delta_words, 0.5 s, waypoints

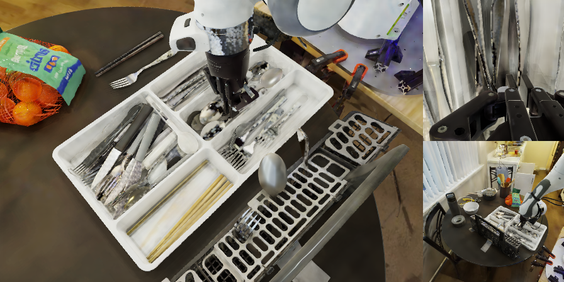R 44 510 336, 11 98 -15, 64 -19 -74, 12. Camera 536, 0 89 46, 100 0 0

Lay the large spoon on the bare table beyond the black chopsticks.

R right 4 up 7 tipright 1 open 1
